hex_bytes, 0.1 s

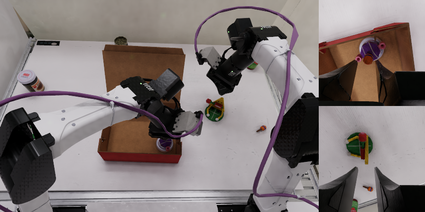R 246 568 411, -24 96 16, 48 -2 88, 30. L 49 603 251, 51 85 -11, -28 4 -96, 35. Camera 702, 3 86 51, 100 -4 0

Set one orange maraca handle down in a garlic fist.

800800800800800800A978008008007FC7F57FB9D0
